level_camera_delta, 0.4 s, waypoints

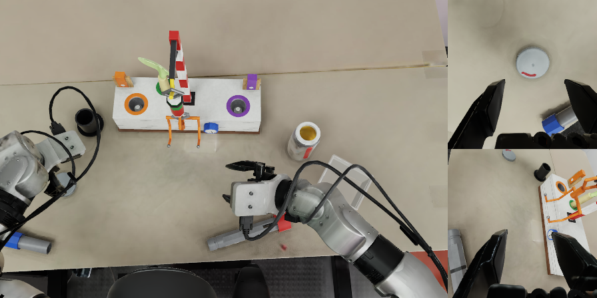R 11 767 175, -76 56 32, 8 -41 91, 48. L -330 863 203, 0 100 -1, 56 -1 -83, 66. Camera 924, 0 96 29, 100 0 0

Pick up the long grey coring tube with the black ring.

R511528463483476454495 L500500500500500500501
